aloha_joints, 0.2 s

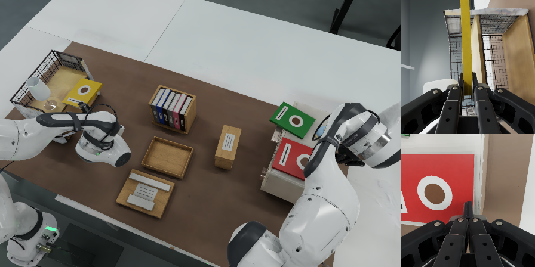R joints -27 8 2 -90 9 94 -21, 557 -605 280, 1 18 -98, -5 -98 -18, 0. L joints -41 -5 -2 -143 78 89 -50, 470 377 207, 47 87 -12, -7 -10 -99, 13. Camera 5 -341 1189, 46 19 -87, 38 -93 0
[-0.722, -0.079, -0.029, -2.487, 1.365, 1.558, -0.869, 0.15, -0.465, 0.144, 0.035, -1.568, 0.152, 1.646, -0.362, 0.00]

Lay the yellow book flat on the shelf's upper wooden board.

[-0.684, 0.019, 0.003, -2.448, 1.482, 1.529, -0.931, 0.00, -0.465, 0.144, 0.035, -1.568, 0.152, 1.646, -0.362, 0.00]
